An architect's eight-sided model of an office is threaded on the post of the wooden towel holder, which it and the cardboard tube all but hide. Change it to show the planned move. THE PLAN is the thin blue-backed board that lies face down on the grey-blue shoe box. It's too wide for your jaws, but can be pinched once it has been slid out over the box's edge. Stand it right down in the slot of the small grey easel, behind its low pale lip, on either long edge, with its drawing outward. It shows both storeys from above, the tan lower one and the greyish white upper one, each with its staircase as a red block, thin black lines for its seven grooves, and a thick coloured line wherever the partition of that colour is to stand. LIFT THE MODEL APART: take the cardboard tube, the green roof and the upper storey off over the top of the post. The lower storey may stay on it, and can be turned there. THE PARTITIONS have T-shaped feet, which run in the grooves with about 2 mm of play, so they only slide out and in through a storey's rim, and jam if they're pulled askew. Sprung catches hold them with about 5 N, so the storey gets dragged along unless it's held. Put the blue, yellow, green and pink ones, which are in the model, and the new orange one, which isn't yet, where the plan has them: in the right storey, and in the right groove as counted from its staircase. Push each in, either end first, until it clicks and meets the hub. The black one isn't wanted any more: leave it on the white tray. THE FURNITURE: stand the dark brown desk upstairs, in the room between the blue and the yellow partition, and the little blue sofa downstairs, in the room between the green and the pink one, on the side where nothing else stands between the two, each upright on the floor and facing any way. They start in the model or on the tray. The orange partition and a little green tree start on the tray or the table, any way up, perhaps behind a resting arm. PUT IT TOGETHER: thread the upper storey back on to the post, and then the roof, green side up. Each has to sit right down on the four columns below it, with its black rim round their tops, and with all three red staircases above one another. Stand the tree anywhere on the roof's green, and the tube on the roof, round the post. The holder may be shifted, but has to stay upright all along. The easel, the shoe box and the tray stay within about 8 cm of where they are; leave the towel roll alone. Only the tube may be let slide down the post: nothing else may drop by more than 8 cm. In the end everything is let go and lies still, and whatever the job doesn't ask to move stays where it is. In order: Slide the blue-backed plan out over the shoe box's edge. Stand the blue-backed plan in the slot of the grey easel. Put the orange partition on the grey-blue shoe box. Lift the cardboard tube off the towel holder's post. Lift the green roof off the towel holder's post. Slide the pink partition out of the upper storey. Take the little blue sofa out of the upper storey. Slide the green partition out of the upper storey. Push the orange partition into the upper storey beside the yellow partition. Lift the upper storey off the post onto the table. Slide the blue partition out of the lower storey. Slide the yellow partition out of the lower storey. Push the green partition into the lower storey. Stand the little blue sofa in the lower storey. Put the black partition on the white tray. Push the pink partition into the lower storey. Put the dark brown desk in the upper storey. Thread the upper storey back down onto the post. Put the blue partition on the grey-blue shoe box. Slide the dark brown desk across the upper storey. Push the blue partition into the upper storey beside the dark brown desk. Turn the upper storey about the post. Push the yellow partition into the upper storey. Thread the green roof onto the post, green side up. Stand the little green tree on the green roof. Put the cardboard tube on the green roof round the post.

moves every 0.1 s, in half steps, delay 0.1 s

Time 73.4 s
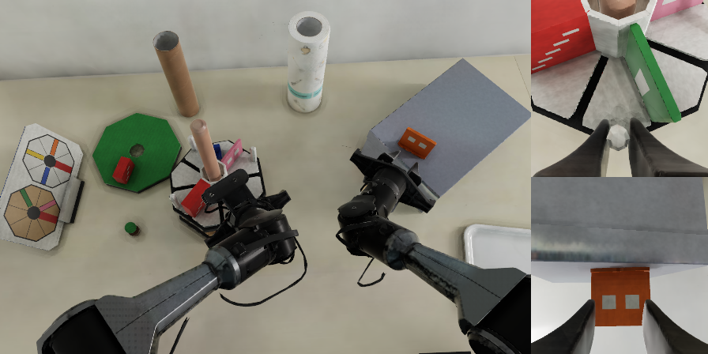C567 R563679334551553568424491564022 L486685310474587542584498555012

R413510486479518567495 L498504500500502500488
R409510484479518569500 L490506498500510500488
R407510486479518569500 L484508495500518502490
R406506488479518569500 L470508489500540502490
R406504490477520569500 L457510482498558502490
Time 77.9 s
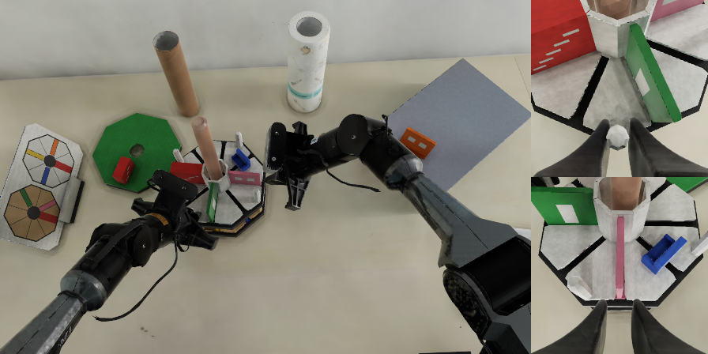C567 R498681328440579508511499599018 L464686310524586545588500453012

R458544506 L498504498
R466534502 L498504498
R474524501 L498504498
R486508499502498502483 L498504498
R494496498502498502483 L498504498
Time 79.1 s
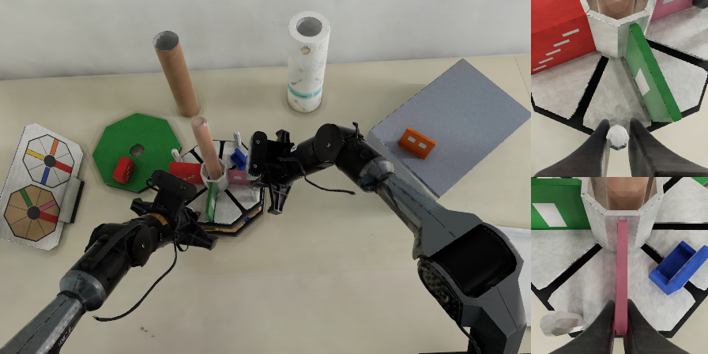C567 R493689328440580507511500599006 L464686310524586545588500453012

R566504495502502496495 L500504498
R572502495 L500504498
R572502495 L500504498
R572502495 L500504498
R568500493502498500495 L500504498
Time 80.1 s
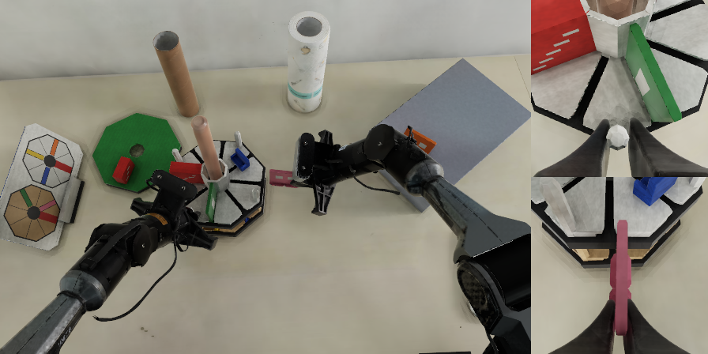C567 R513689328441580510513497599006 L464686310524586545588500453012

R503492486
R503494486
R503494486 L500502498
R500494490 L500502498
R500498494
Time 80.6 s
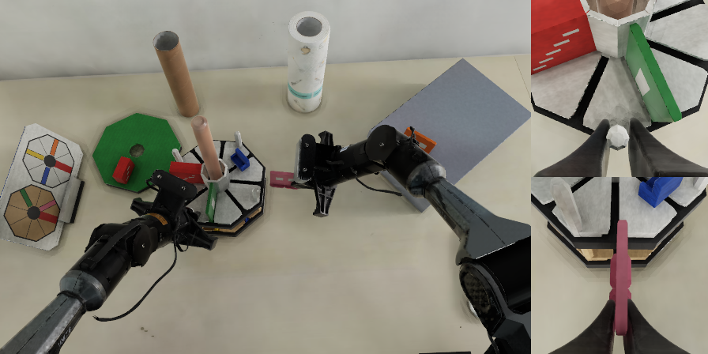C567 R513688327440580509511498599006 L464686310524586545589500453012

L500502498
L502502498
hold
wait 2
R504492502498502498495
R508484504496504496495 L502502498
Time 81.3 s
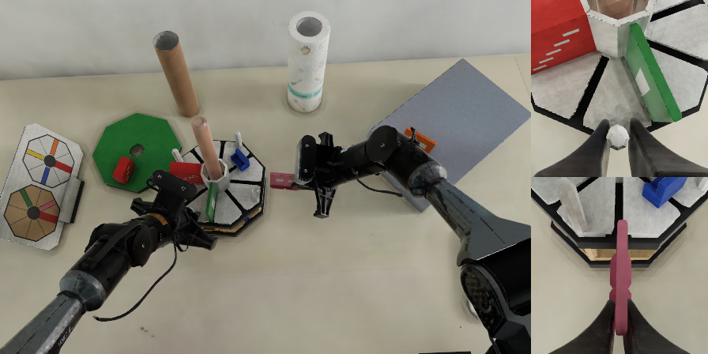C567 R513688327440580508511498599006 L464686310524586545589500453012

R517484529494520492495 L504502496498498500490
R526488555496536490495 L506502494500494500490
R518518585498554492495 L514502493498486500490
R505550604500566494495 L518502491498480500490
R489576618504570498495 L523502489498474500490
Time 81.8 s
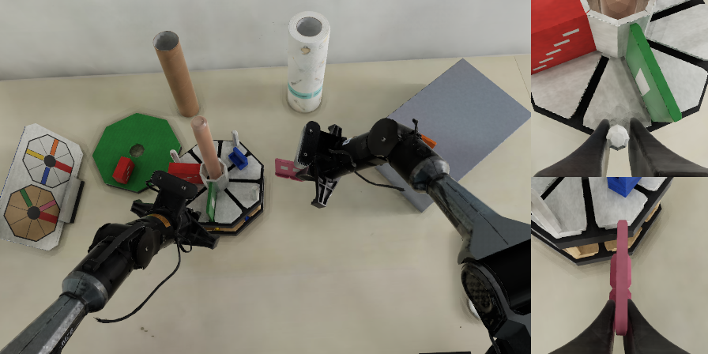C567 R516689336446582518535502594006 L464686310520586546592500460012

R472588621506570502495 L529504487498472498490
R467584601508556504495 L533504487498468498490
R470574583510546506495 L535504488498466498490
R481560555510526504495 L541502488498462498490
R488550534508514502495 L545502490498458498490
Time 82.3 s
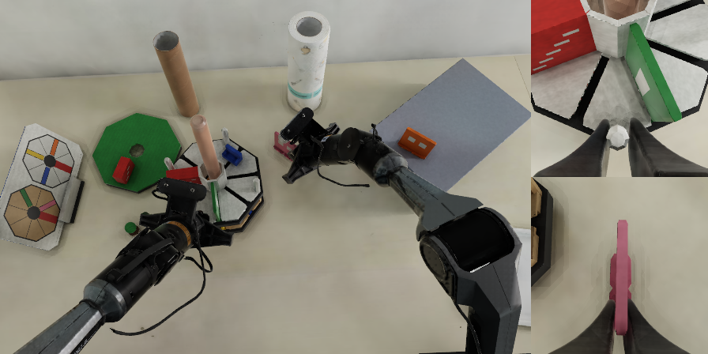C567 R513707353457582538568502574006 L468686308509586550598500481012

R489532520506506502495 L550502494498454496490
R489520514506502500495 L554502498498450496490
R491512512506500498495 L550502500500456496490
R492508510 L544504502500466496490
R492506508 L534504500500482496490
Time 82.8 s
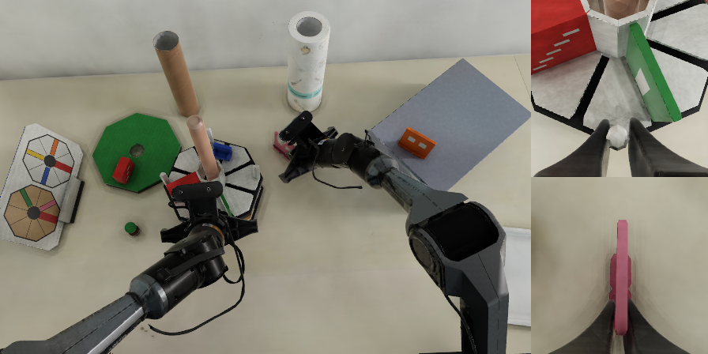C567 R513711354457581539570502572006 L475685307492586550599501514012

R492504508 L526504499500492494490
R492504508 L522504499
R492504508 L522504501
R494504506 L522504501
R496502504 L522504501
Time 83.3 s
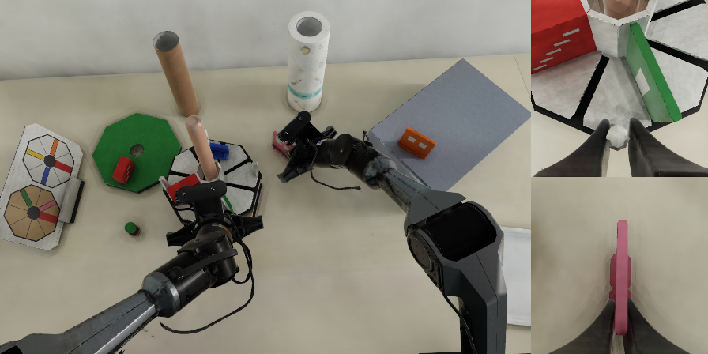C567 R512711355457580541570501572006 L475685307490586550598501518012

L522504501
L522504501
L522504501
L522504501
L522504501
L522504501
L522504501
R502502500500500500514 L522504501
R502502500500500500512 L522504501
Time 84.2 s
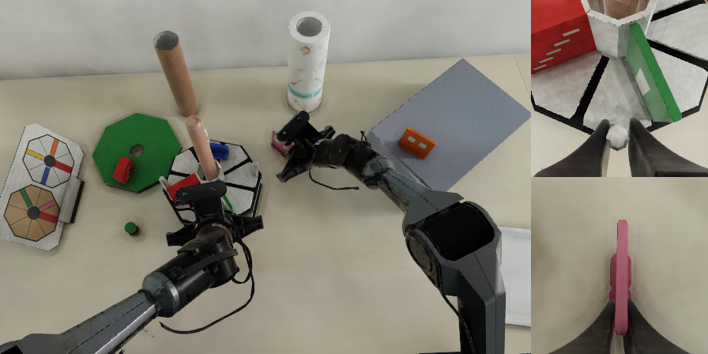C567 R512711355457580541569500572009 L475686307490586550598501518012

R502502500500500500508 L522504501
L522504501
L522504501
L522504501
R504490496 L522504501
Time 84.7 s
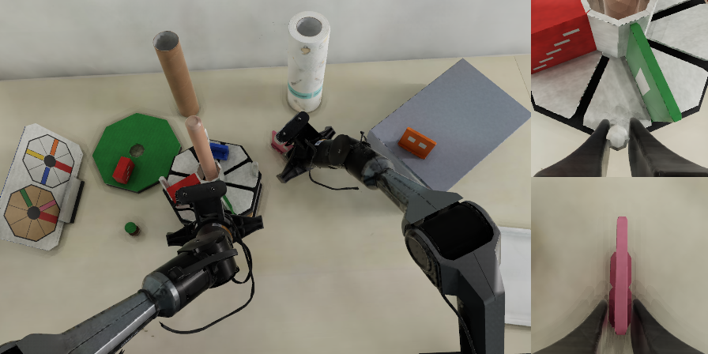C567 R512712355457581541569500572017 L475686307490586550598501518012

R508480490 L522504501
R521456477 L522504501
R532432465500498502500 L522504501
R514404465504484506500 L522504501
R495388468508472510500 L522504501
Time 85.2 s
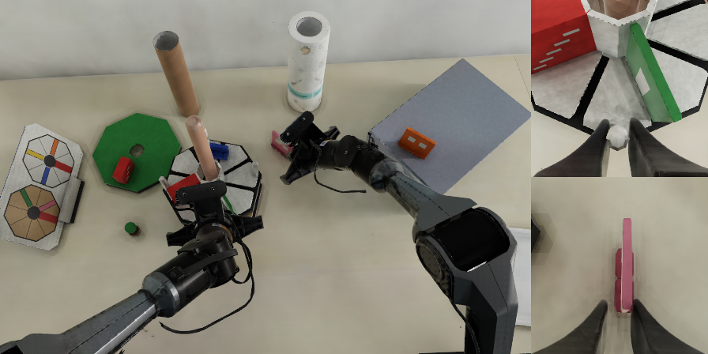C567 R514703351456579541568500574017 L475686307490586550598501518012

R449384476511458519500 L522504501
R411384480513450527500 L522504501
R383394477515444531500 L522504501
R371404468515440533500 L522504501
R392440459511448525500 L522504501
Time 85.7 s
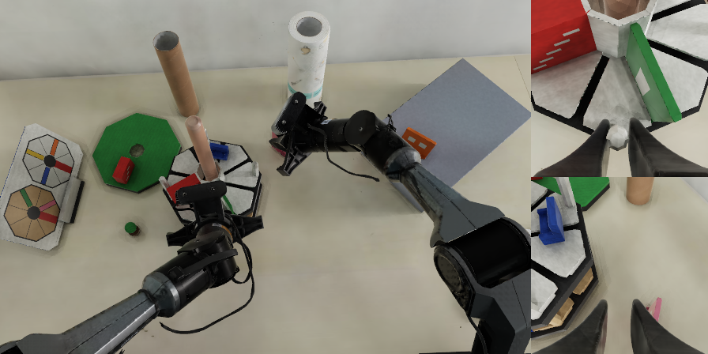C567 R499680350432566532541498591017 L475686307490586550598501518012

R414468454507456518500 L522504501
R452488466502472510500 L522504501
R477494479500486506500 L522504501
R489494487498494504500 L522504501
R492494492 L522504501
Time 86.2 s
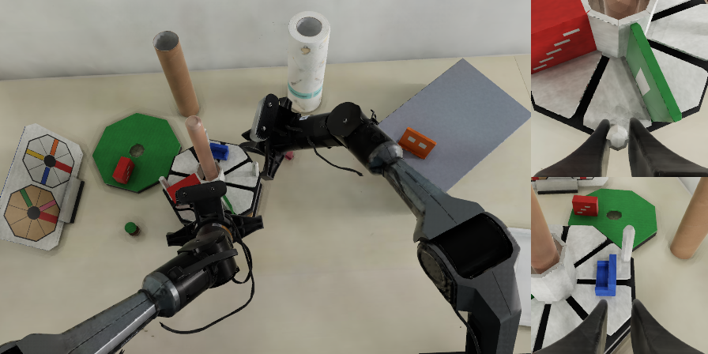C567 R488677345423560521524496597017 L475686307490586550598501518012

R494494494 L522504501
R496494494 L522504501
R496496494 L522504501
R496496496 L522504501
R498498498 L522504501
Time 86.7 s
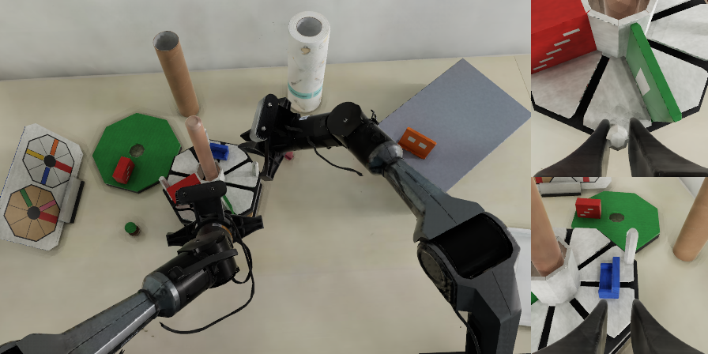C567 R488677344422559520523498597017 L475686307490586550598501518012

L522504501
L522504501
L522504501
L522504501
R488506501500500502500 L522504501
R476512505 L522504501
R459522510498500504500 L522504501
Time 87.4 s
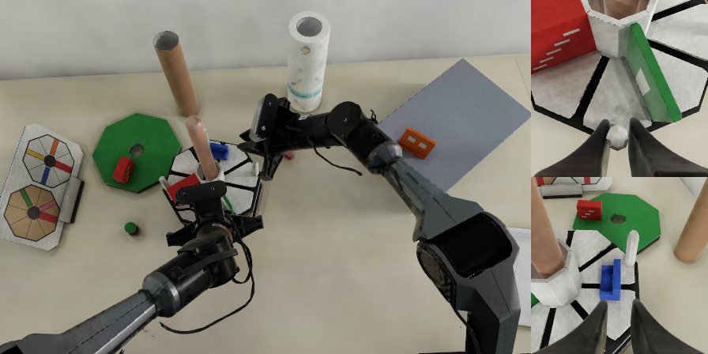C567 R486677344421559519523498597017 L475686307490586550598501518012

R443532511498500504500 L522504501
R441536513 L522504501
R443538513 L522504501
R455530512 L522504501
R466530508 L522504501
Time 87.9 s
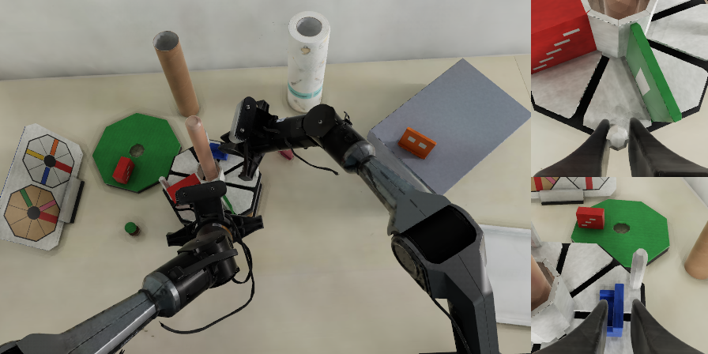C567 R475684346420557517520499598017 L475686307490586550598501518012

R486514507500502500483 L522504501
R502504506502504500483 L522504501
R508502504502504498494 L522504501
R506502504500504498494 L522504501
R506494504500502498494 L522504501
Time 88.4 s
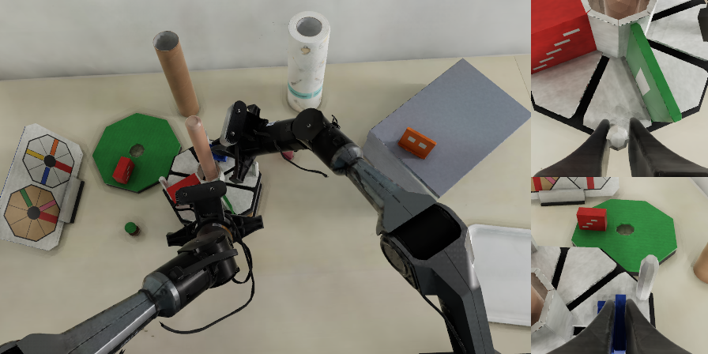C567 R473685346419557516520500598007 L475686307490586550598501518012

R506486504 L522504501
R506464502 L522504501
R506444504 L522504501
R506424502 L522504501
R506408500 L522504501
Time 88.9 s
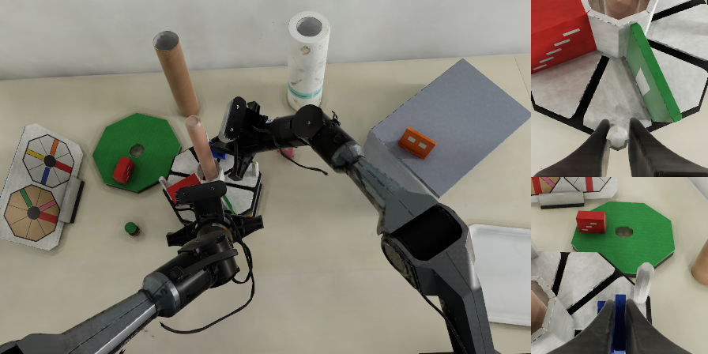C567 R472680346420557517521501598007 L475686307490586550598501518012

R508418500 L522504501
R508434500 L522504501
R510462502 L522504501
R510480504 L522504501
R508488504 L522504501
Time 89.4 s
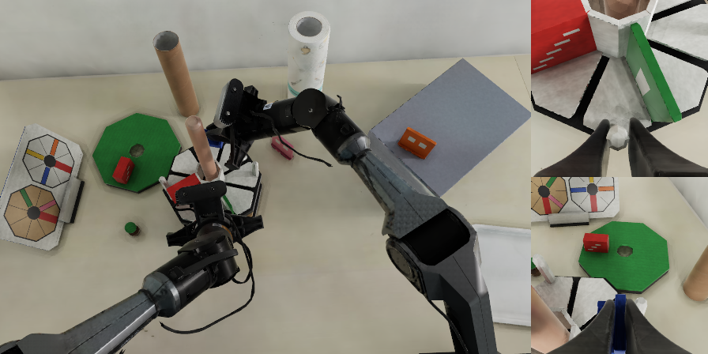C567 R472670345420557515520501598007 L475686307490586550598501518012

R508488506 L522504501
R508488506 L522504501
R508488506 L522504501
R508490504 L522504501
R506490504 L522504501
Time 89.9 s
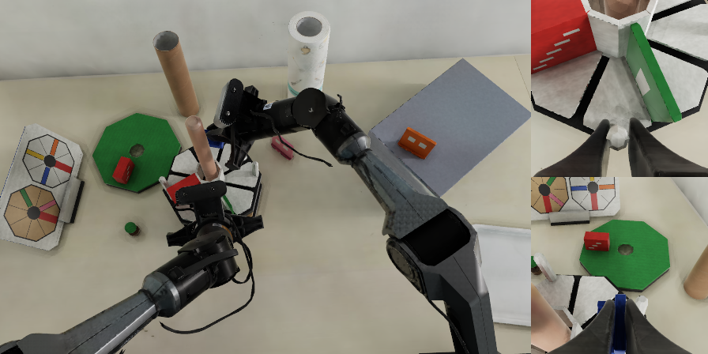C567 R473669345420558516520500598007 L475686307490586550598501518012

R504494504 L522504501
R502500504 L522504501
L522504501
L522504501
L522504501
L528504501498494494490
L534504504498488494490
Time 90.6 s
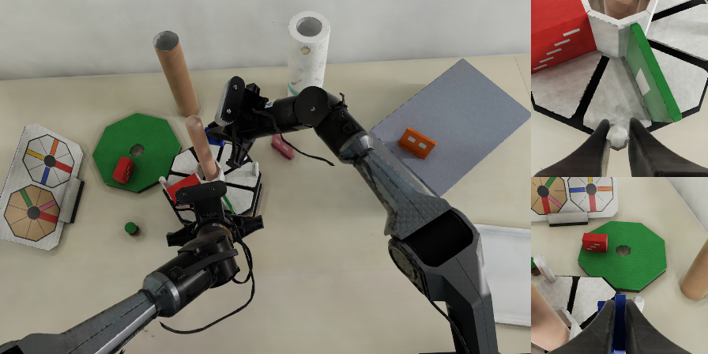C567 R473668346420558517520500598007 L475685308490586549598501519012

L538504504498482494490
L540504504500478494490
L536504502500486494516
L530504499500494492516
L528502501500500492511
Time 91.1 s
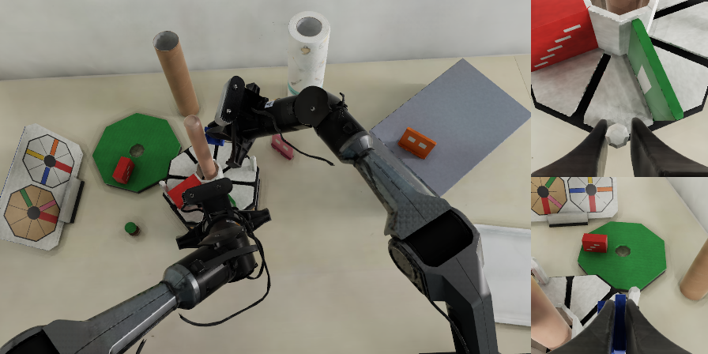C567 R473668346420558517520500598007 L476689307481587545595505531026

L534484506505502488500
L536476508507502486500
L536476508507502484500
L536472498507502486500
L533468487505502488500
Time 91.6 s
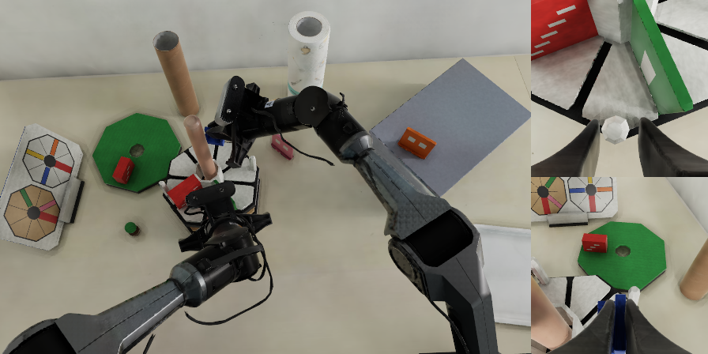C567 R473668346420558517521500598007 L478689307482587545595504531027

L525462469504504492500
L518456455504506494500
L490466457502524496495
L462480466502542498495
L443492483502558500500
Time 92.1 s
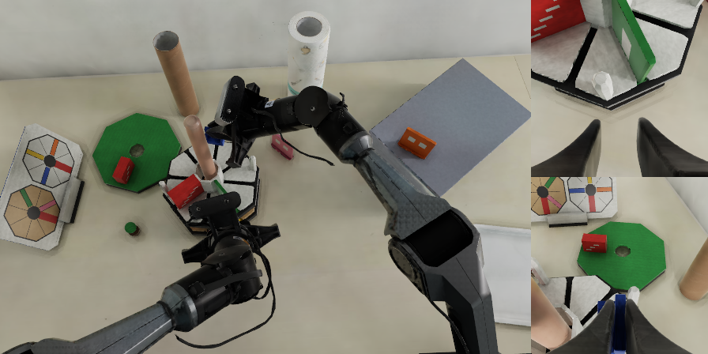C567 R473668346420558517521500598007 L479683299489587548598501521022

L440496497502566498500
L450494506504562498500
L458494508504556496500
L465492510506548496500
L469492513506544496500
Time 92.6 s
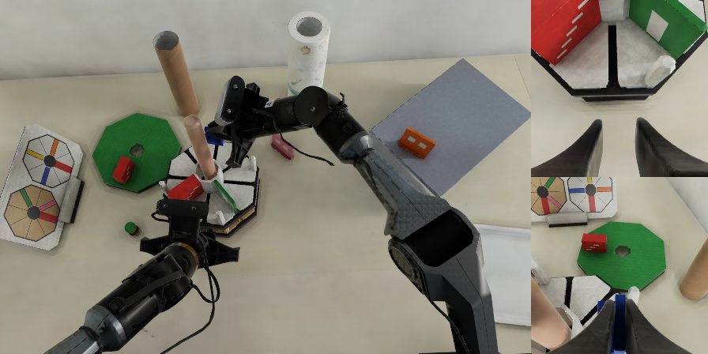C567 R473668346420558517521500598007 L466684299510588546598500479022

L473492515506538498500
L475490517506536498500
L475490517508534498500
L473490519508534498500
L471490523508536498500
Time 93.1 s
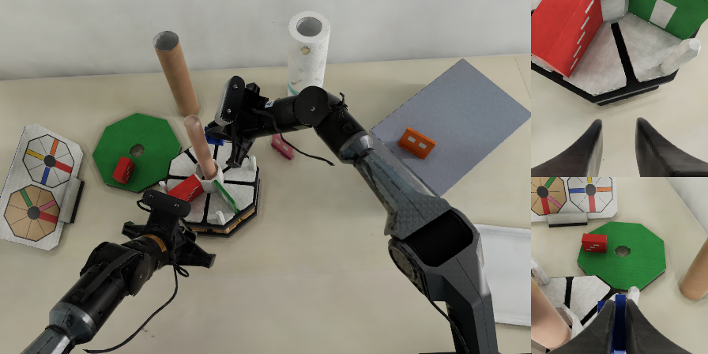C567 R473668346420558517521500598007 L461684301521588542591499459022

L469492523508538500500
L469494529506544500500
L466494535504548500500
L460494546504558500500
L456494552504568500500
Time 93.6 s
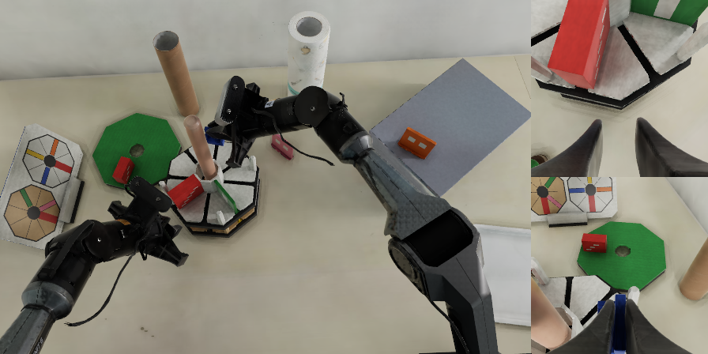C567 R473668346420558517521500598007 L453684306533588535575498434022

L457496562504576500500
L461496566504582498500
L471496555504568498500
L478496541502552498500
L487498521502530500500
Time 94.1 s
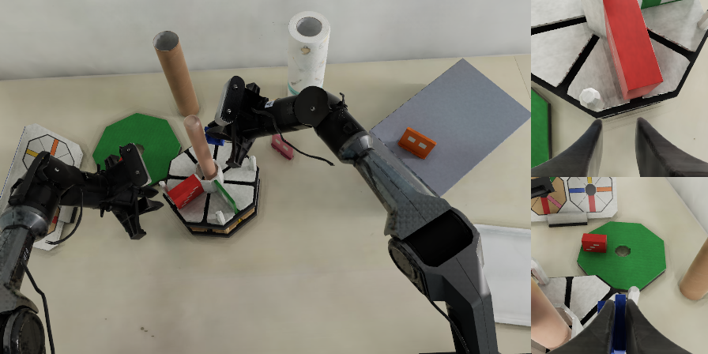C567 R473668346420558517521500598007 L446683319547587517535499407022

L492500508502516502500
L494500502502506502500
L494500502
L496498502
L496498502
L496498502
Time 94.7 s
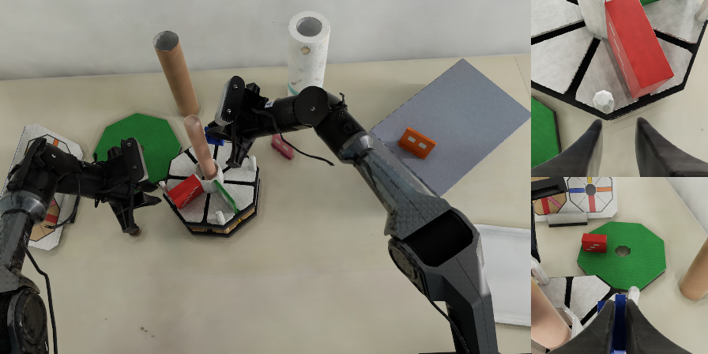C567 R473668346420558517521500598007 L446683320548587514530499405022

hold
hold
hold
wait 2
R516506507502510494494
R529514513505518488494
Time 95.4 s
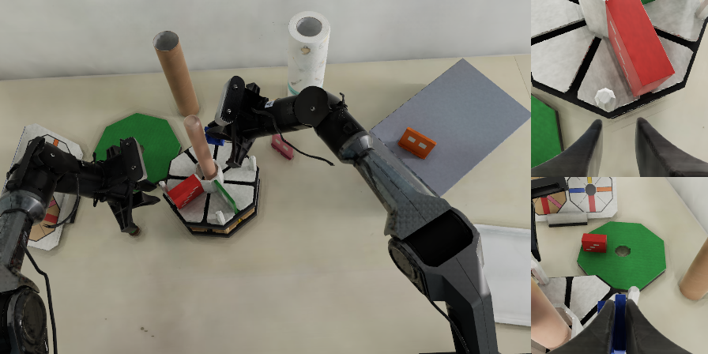C567 R473668346420558518522499598007 L445683320548587514530500404022

R563534521509534476494
R591544526514546467494
R611558519524552463494 L498500504
R618568511530552463494 L496500510498502500500
R603578475535536472494 L505504514
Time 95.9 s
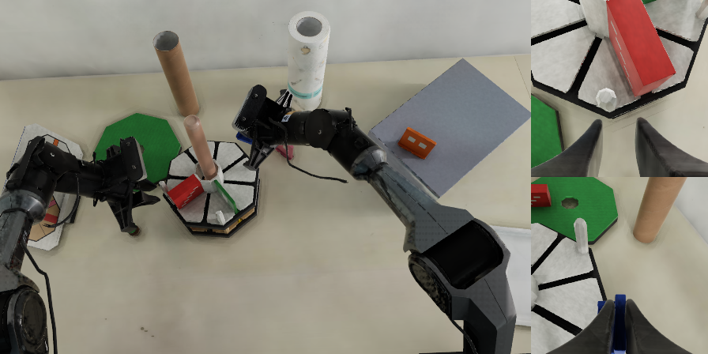C567 R493680351446570546550482585007 L445683321548587514529499404022

R588582448537520480494 L515508517
R563564441531506487494 L527512515
R531536445522496499494 L526510509
R504512452512488507494 L518506509
R498522422509478512494 L522508511
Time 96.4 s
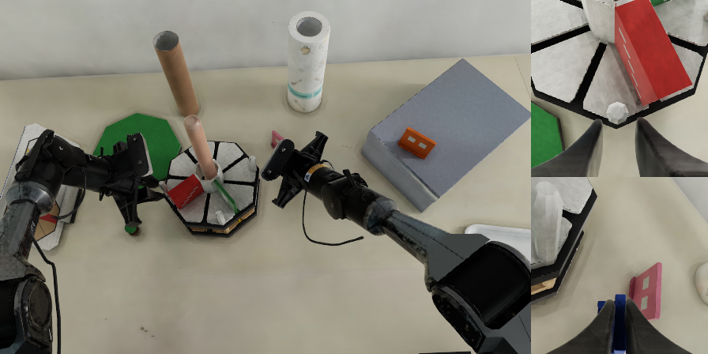C567 R507694342458566562554463575007 L447685323548587512527498404022

R495536380499468518494 L526510511
R497548348493462520494 L528510511
R496538336483462525494 L516504509502498498478
R494524334479462527494 L506498504502498498478
R500512334473464527494 L502498504502498498488
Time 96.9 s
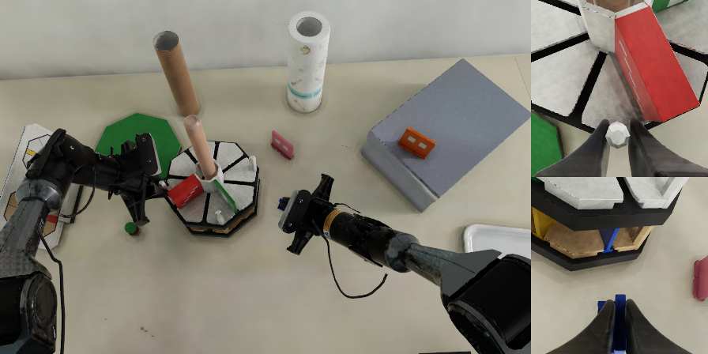C567 R508702315437562547541475588007 L450687324547587512527499404012

R504506332469464527494 L504498502500498498488
R507512352469470523494 L506498502500498498489
R510518376473476519494 L506500502
R509528424483486511494 L506500502
R508542458490492506494 L506502502
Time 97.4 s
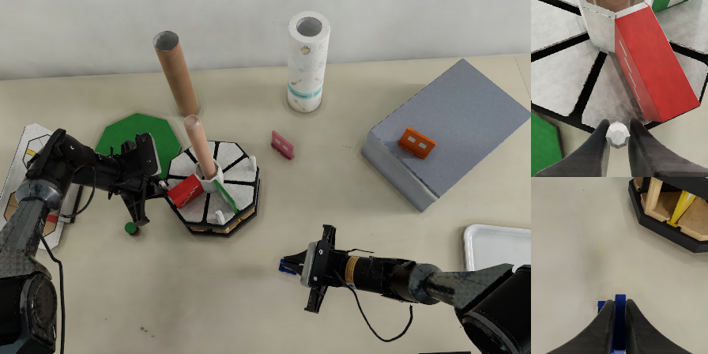C567 R509705288421558522525498597007 L450687324547587512527499404012

R507538478496496502494 L506502502
R507528488 L504502502
R506516492 L504502502
R506510494 L504502502
R508510492 L504502502
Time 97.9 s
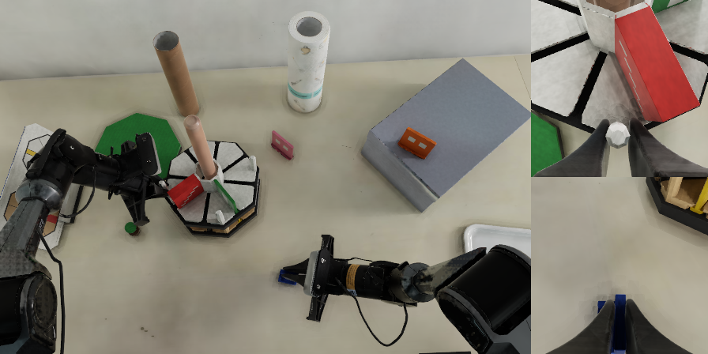C567 R508709286420556520523499597007 L450687324547587512527499404012

R510510490
R510510490
R510510492
R508510492
R506510494
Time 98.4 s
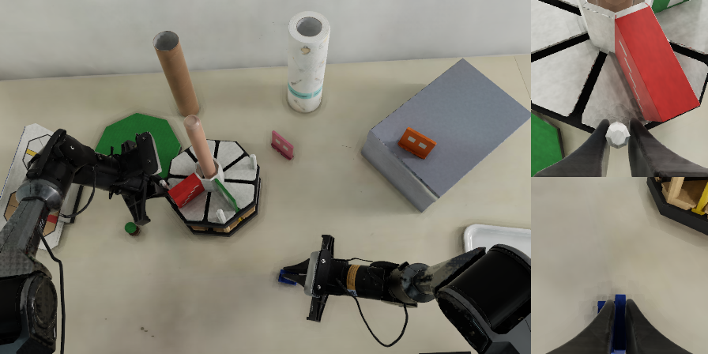C567 R508709286419556520524499597007 L450687324548587513528499404012

R506508494
R504508496
R504506496
R504506496
R504506498
R502506498
R502506498
R502506498
R502504498
R502504498
R502504498
R502504498
R502504498
R502504498
R502502498500500498514
R500502498500500500514
R500500500500500500509
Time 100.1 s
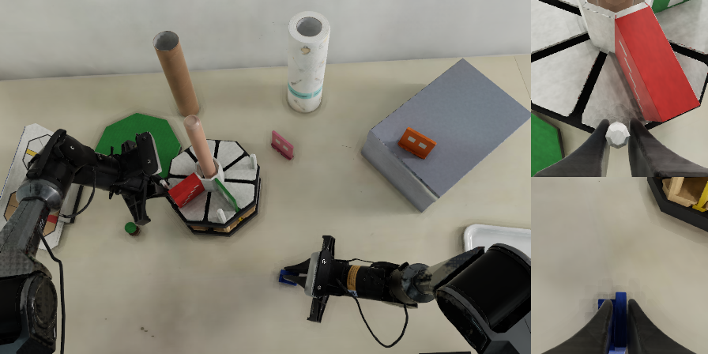C567 R510711286421558520524499597019 L450687324548587513528499404012

R494490502
R494490502
R494492502
R502486500
R510482498
R530468493
R546454492
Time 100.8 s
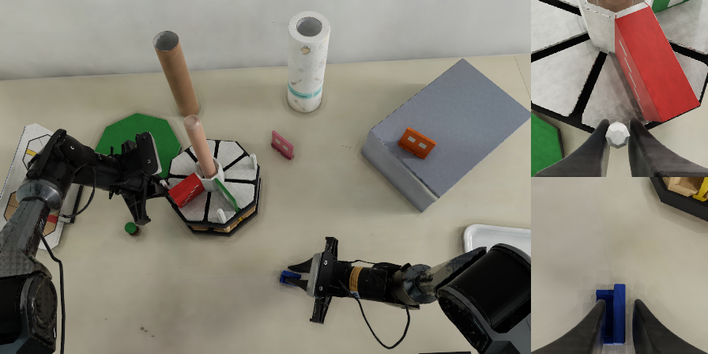C567 R512711285422559520524500597019 L450687324548587513528499404012

R532440507502508500500
R509432524504516496500
R468424553504532490500
R435420571503542486500
R412412582501552486500
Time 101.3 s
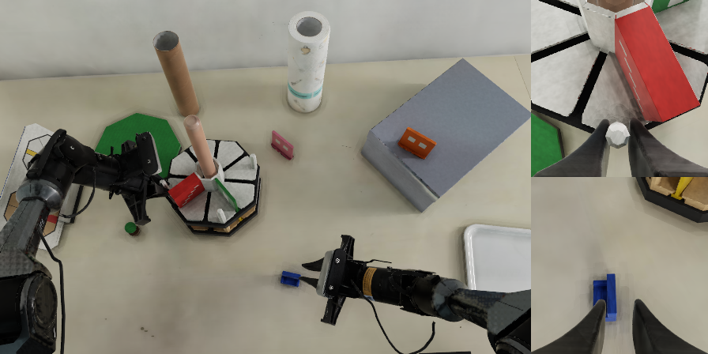C567 R514701288431567529535496594019 L450687324548587513528499404012

R408406582495556488500
R409406572488556489500
R411404564482554489500
R417408558478552491500
R424414553474548491500
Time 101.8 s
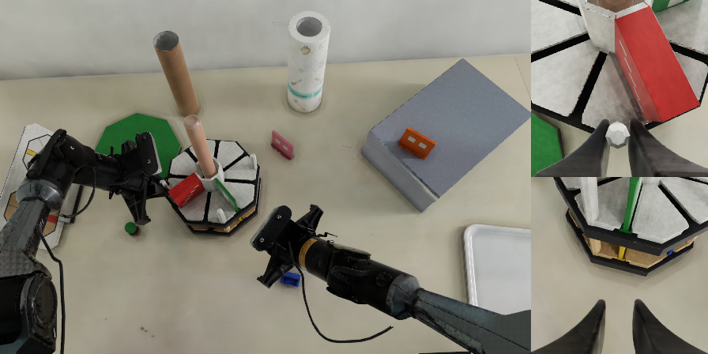C567 R496686304456577546566494575019 L450687324548587513528499404012

R442428537476538495500
R457442526482528499500
R473460513490514502500
R482472507496506504500
R486476503500502506500
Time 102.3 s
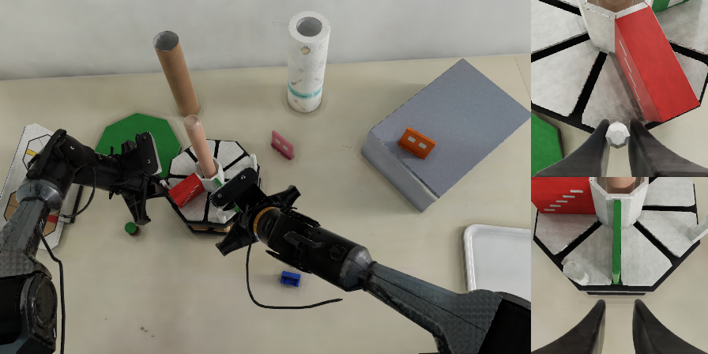C567 R490679309469585542578498562019 L450687324548587513528499404012

R486474503502502508500
R486472505504500508500
R484472505504500508500
R486476503504500508500
R492482502502500506500
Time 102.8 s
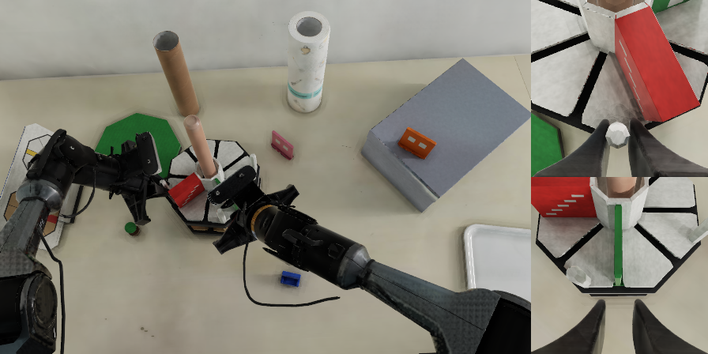C567 R489678310468585542579499562019 L450687324548587513528499404012

R494488500
R496490500
R498492500
R498494500
R498494500
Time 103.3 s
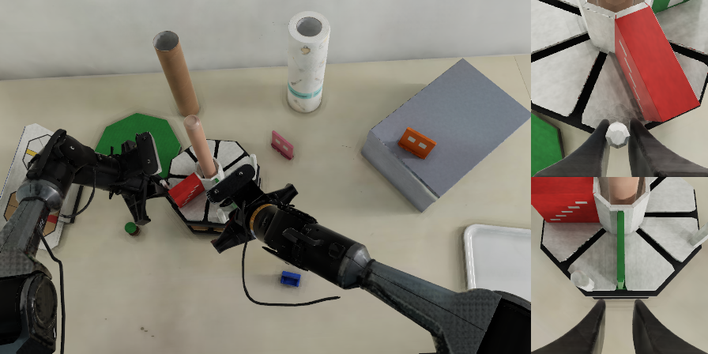C567 R488677309467585542579500561019 L450687324548587513528499404012

hold
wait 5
R498508508
R493516514500498498500
R485530525
R478548535498496494500
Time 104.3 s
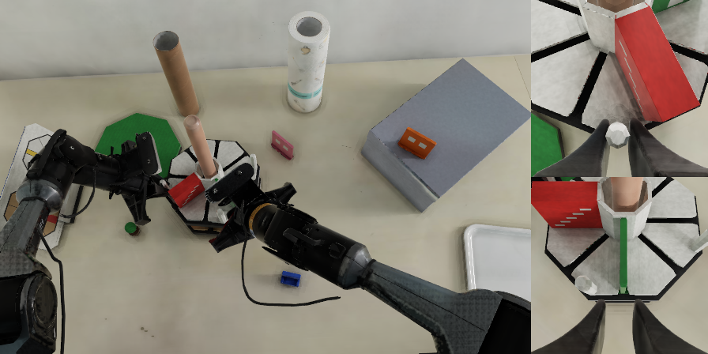C567 R486677310466584543578500563019 L450687324548587513528499404012

R478560537498498494500
R484564537
R489552530
R493540524
R501522516500500498481
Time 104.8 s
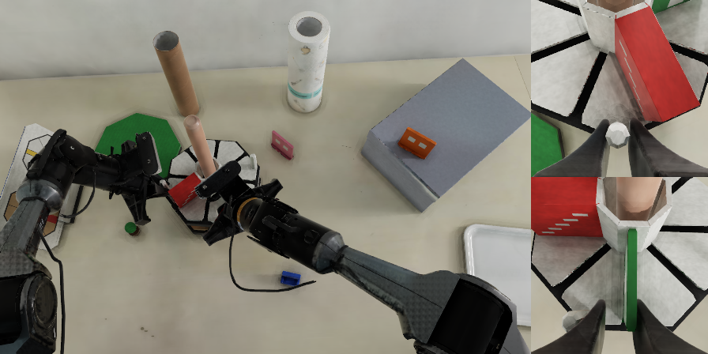C567 R482686315466585541577500564019 L450687324548587513528499404012

R506508510500500498481
R504506506500500498494
R502506502500498498495
R504508498498500496495
R506510494498500496495
R515516485494502494495
R521520475490504490495
R532520461490504490495
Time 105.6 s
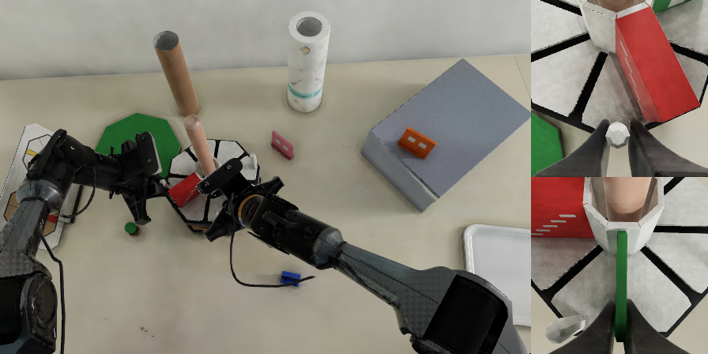C567 R483687316467585542578499563006 L450687324548587513528499404012

R542522450490504490495
R551522440490504490495
R553522440494502490495
R553520444498498492495
R552518448502496496495
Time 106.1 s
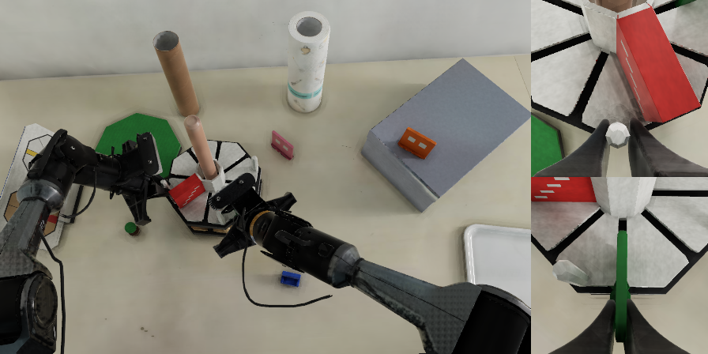C567 R490686306469586540579500561006 L450687324548587513527499404012

R542514460504496498495
R533512471506496500495
R523512485
R514510495
R508506500
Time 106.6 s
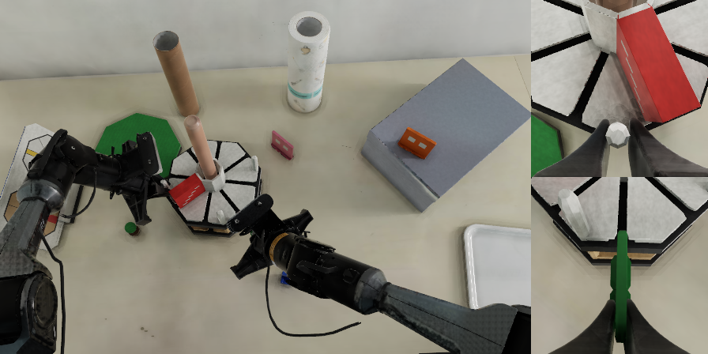C567 R495687301467585541578499563006 L450687324548587513528499404012

R506504500
R508506500
R508506500
R506506500
R504504500
hold
